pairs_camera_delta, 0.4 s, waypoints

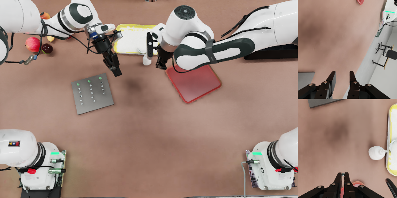R 47 -164 1011, -22 35 91, -5 -94 34, 8. L -148 -121 990, 43 87 23, 49 -1 -87, 29. Camera 1045, -1 -35 -94

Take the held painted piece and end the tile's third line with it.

R: position x=-72 y=-2 z=-50 rotation rx=-1.3 ry=-27.1 rz=+11.8 grip=-8 | L: position x=+66 y=-42 z=-28 rotation rx=-14.6 ry=+25.3 rz=-20.1 grip=+1
